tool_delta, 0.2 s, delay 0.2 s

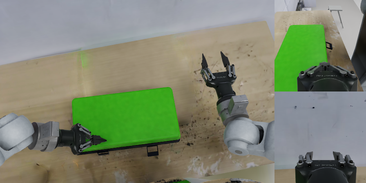R 248 866 436, -13 20 97, 99 0 13, 59. L -107 950 167, 74 67 6, 10 -2 -99, 2. Camera 1118, 0 94 33, 100 0 0

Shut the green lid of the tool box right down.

R500500500500500500501 L454482404503502500535
